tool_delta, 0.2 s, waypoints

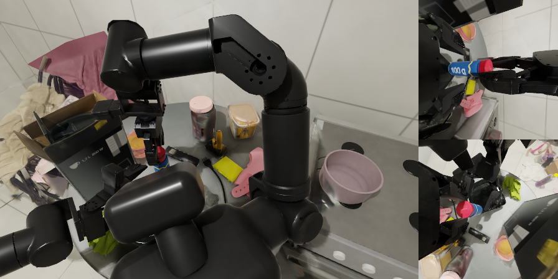R -166 546 444, 0 100 0, 1 0 100, 49. L -172 611 433, 47 32 82, 87 0 -50, 82. Camera 808, -1 73 68, 100 1 0

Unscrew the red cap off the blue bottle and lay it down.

R500500500500500500458 L500500505
